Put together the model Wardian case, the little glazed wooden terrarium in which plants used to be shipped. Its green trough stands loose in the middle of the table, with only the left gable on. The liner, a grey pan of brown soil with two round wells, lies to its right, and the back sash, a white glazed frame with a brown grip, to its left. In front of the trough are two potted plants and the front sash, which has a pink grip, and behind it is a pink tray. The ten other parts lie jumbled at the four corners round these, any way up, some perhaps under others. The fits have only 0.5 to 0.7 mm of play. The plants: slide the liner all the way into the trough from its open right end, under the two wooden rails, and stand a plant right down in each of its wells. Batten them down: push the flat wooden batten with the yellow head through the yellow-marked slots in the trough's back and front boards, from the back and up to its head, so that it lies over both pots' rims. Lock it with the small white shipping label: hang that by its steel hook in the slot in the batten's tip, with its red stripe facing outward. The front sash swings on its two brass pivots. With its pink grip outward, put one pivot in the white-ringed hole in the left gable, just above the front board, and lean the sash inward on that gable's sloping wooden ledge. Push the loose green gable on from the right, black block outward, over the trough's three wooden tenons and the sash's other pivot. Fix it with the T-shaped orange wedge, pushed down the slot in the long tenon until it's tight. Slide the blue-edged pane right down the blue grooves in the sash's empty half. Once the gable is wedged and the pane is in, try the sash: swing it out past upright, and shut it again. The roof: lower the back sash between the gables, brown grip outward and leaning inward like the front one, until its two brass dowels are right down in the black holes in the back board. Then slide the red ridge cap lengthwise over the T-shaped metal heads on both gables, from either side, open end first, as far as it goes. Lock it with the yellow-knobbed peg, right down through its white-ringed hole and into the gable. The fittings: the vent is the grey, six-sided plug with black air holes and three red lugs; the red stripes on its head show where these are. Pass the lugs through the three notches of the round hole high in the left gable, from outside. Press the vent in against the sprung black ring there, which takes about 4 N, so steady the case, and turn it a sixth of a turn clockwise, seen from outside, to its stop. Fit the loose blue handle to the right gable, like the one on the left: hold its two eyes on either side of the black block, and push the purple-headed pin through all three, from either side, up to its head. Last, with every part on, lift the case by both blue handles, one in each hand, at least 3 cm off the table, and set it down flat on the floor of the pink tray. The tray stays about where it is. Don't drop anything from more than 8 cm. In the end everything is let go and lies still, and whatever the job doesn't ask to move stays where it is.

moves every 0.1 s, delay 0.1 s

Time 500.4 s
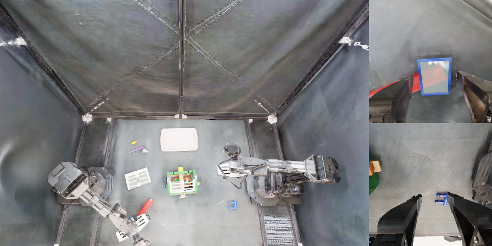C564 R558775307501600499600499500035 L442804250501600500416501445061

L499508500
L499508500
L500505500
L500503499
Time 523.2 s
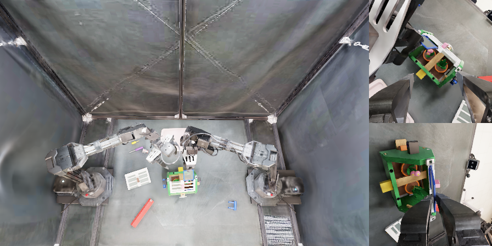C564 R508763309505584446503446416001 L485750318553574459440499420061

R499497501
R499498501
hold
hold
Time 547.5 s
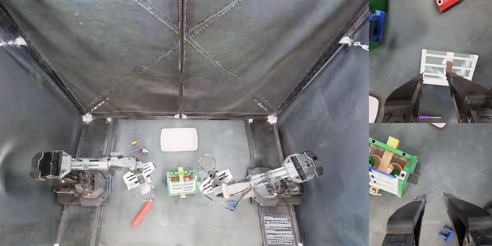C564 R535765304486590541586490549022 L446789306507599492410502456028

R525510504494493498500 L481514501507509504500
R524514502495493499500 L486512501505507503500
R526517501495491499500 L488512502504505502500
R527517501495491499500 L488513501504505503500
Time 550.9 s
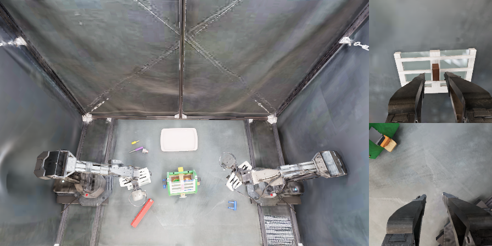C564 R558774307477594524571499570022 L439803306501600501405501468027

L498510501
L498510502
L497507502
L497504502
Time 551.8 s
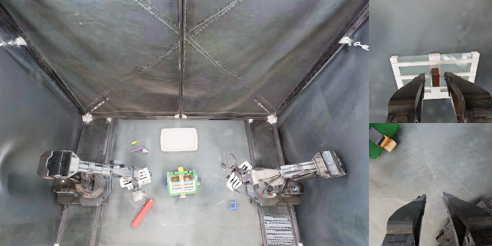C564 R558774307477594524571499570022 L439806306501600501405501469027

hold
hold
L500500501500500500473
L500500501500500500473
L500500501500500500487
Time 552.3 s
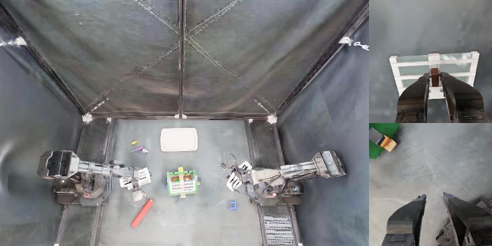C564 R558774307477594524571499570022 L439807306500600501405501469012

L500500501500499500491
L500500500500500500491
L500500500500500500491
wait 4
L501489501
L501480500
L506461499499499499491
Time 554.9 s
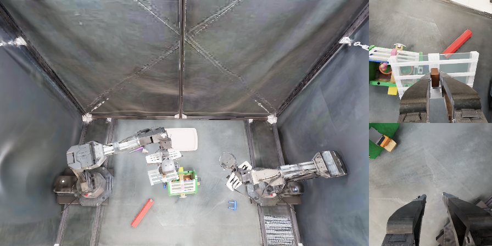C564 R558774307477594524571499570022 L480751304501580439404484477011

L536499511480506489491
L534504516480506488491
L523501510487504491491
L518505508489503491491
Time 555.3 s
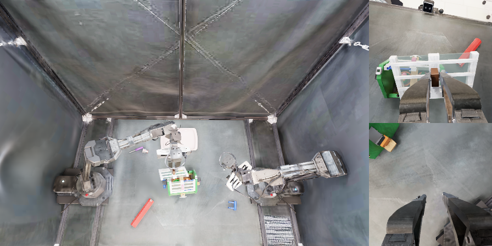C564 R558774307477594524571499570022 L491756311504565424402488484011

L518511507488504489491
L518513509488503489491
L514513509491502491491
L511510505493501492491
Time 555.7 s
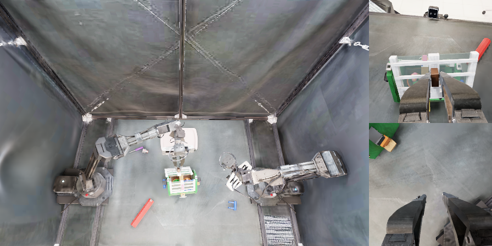C564 R558774307477594524571499570022 L495765315507555417401495488011

L509507501494501493491
L507504500495501494491
L504500499497501496491
L502498497498501497491
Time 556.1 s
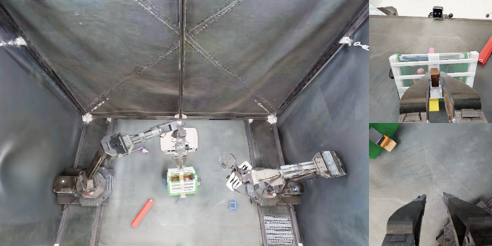C564 R558774307477594524571499570022 L498770316509550414401499489011

L501497495499501496491
L501498494498501497491
L501498493498501497491
L502498493499501497491
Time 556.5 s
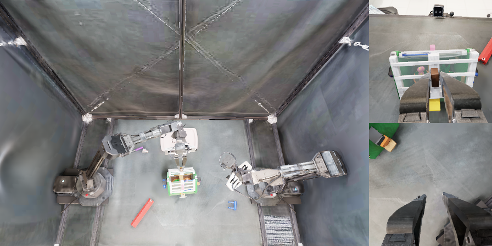C564 R558774307477594524571499570022 L498773316510550414401500489011

L502499492499502497491
L501496493499501497491
L501493493499501497491
L500492494
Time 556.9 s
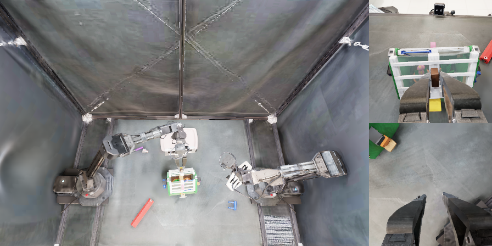C564 R558774307477594524571499570022 L498775316510550414401500488011

L501489494499502497491
L501489494499502498491
L501488494499502497491
L502489495500501497491
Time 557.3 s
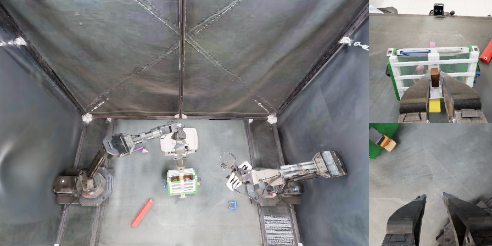C564 R558774307477594524571499570022 L498775316510549413401500489011

L502492496
L501493497
L501493499
L501494499
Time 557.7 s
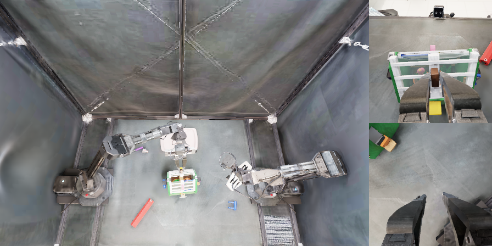C564 R558774307477594524571499570022 L498774315510548413401501489011

L500497500
hold
hold
hold
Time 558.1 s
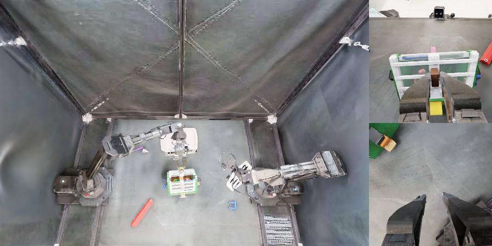C564 R558774307477594524571499570022 L498773315510549413401502489011

hold
L500503499
L499505498
L499505498
L498505499
L498504499
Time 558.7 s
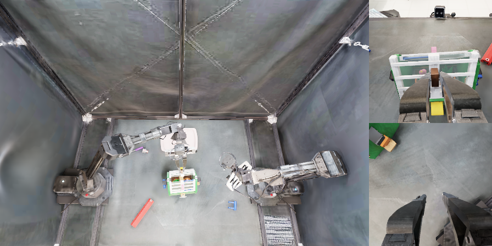C564 R558774307477594524571499570022 L498773315511549413401503489011

L498504500
L498504500
L499503500
L499502500
L499502500
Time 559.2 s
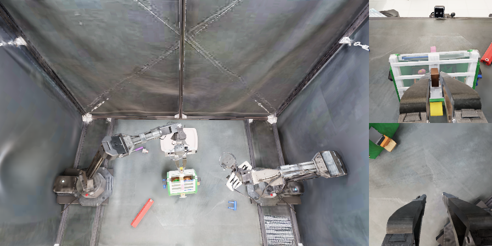C564 R558774307477594524571499570022 L498774314511549413401502489011

hold
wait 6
L500502500
L500505499
L500506500
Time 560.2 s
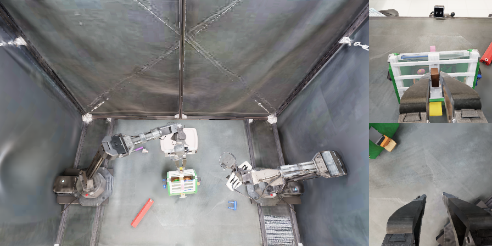C564 R558774307477594524571499570022 L498774314510549413401502489011

L500507500
L500506500
L500504500
L500504500
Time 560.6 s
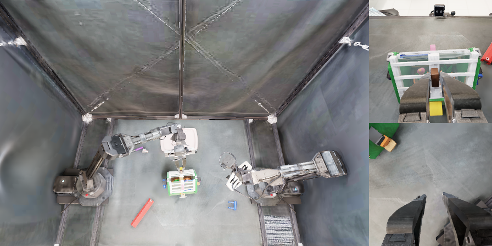C564 R558774307477594524571499570022 L498775314511549413401503489011

L500504499
L501504500
L500504500
L500504500
L500503500
L501503499
L501501499
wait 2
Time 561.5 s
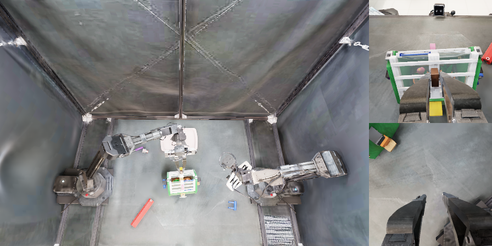C564 R558774307477594524571499570022 L498776314510549413401502489011

hold
L500502500
L500506501
L500506501
L499504500
L499502501
hold
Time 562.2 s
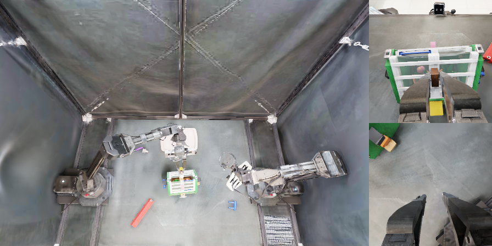C564 R558774307477594524571499570022 L498778314510549413401502489011

hold
hold
L499502501
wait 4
L500502500
L500504500
L500505500
L499506500
L500504500
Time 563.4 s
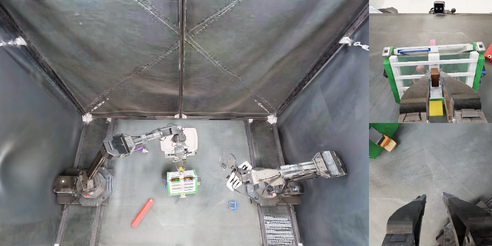C564 R558775307477594524571499570022 L498779314510549413401502489011

L500503501
L499503500
L499502500
hold
L500502500
hold
L499502500
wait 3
L500501501
L500501502
L500499501
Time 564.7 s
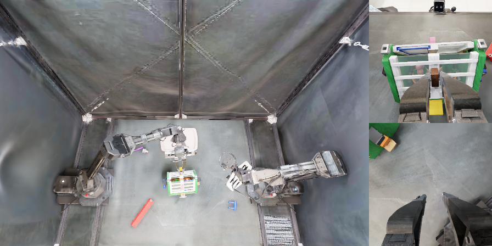C564 R558775307477594524571499570022 L498780314510549413401502489011

L500500501
hold
hold
L500498500
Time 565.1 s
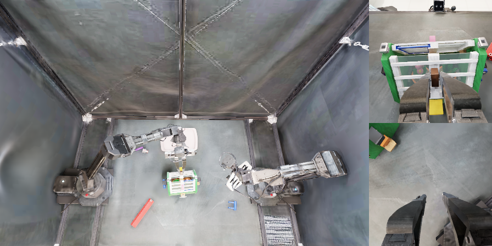C564 R558775307477594524571499570022 L498781314510549413401502489011

L500498501
L500498501
L500498500
L500498500
L500498500
L500498499
L500498500
L500500500
L500502499
L500502499
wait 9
L500500500
L499500500500501500514
L500500500500500500510
L500500500500500501507
L501499500
hold
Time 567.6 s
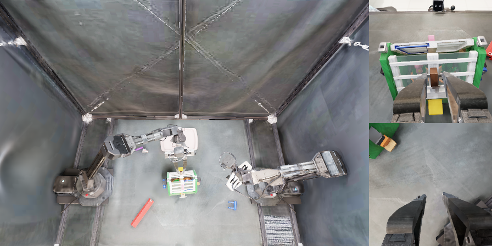C564 R558775307477594524571499570022 L498781314510549413401502490020

hold
L500494509
L499489518
L499479519501498502500
L499472519502496504500
L498460507504493508500
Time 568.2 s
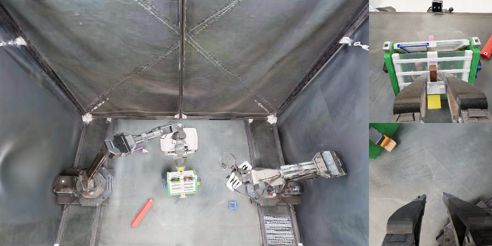C564 R558775307477594524571499570022 L497778318509549413401499490020

L497449496505492511500
L495441485507490512500
L493440478508489512500
L492445473508488513505
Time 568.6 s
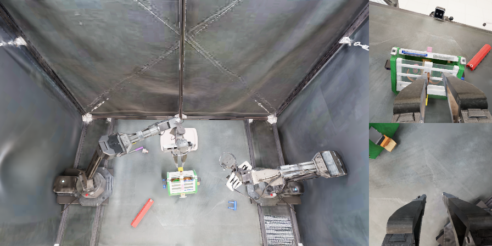C564 R558775307477594524571499570022 L495763317510554417405482477020

L490448471508488512505
L488455472507487512505
L487458472507486511500
L485464472507485511500
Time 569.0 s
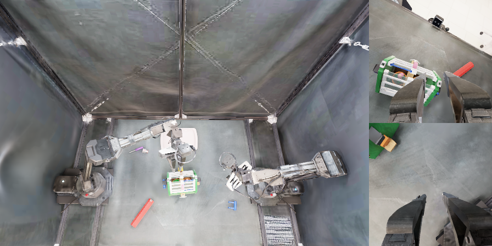C564 R558775307477594524571499570022 L491746307512564424417465457026

L485469472506485511500
L484474472506484511500
L484477473506484511500
L483481475505483510505
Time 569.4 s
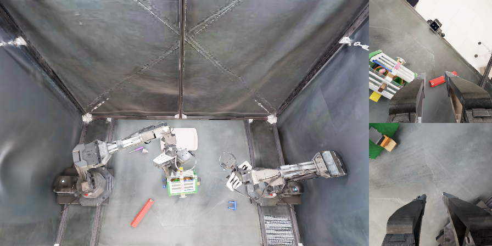C564 R558775307477594524571499570022 L487737298515570431432456441026

L483485476505483510505
L483489478505482509505
L483491480505482509500
L483494481504481508500
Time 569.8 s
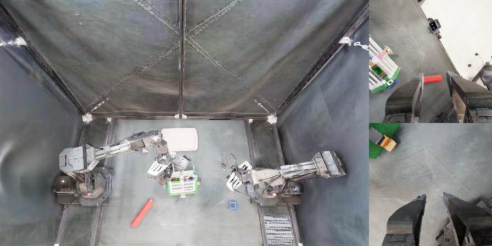C564 R558775307477594524571499570022 L480732290519577438454451426032

L484497482504481508500
L484501484504481507500
L484503484504481507500
L484507486503481507506
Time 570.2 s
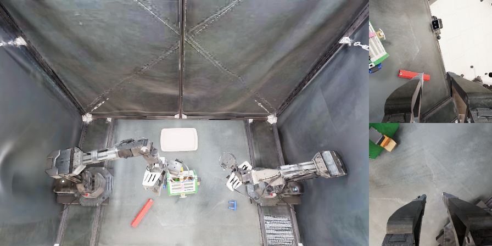C564 R558775307477594524571499570022 L474731283523581447480450415032

L485509487503480507506
L486513489503480507505
L486515490504480507500
L486519492504481507500
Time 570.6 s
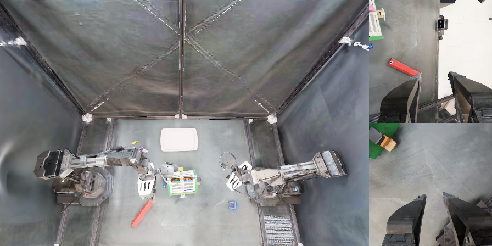C564 R558775307477594524571499570022 L467734277527586457512452413039

L487522493504481507500
L489527494504480507505
L489530494504480507505
L489535495505482508505
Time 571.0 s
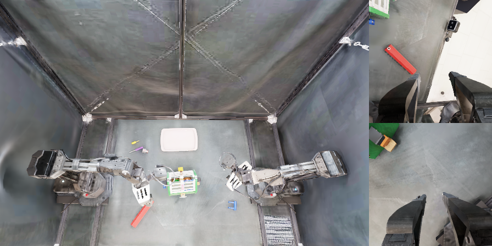C564 R558775307477594524571499570022 L462742273527590466539458418043

L489538496506482509500
L490541497507484510500
L491542497507485509500
L495533499506490507500
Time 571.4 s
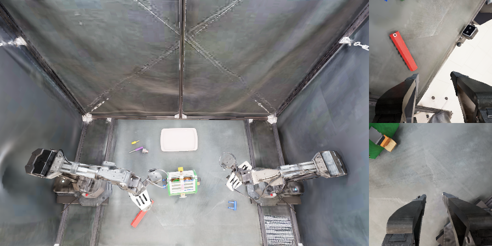C564 R558775307477594524571499570022 L458753271523594475558466426046

L495536500507491507500
L494540500508490508500
L493541500508491509500
L494541500508493508500
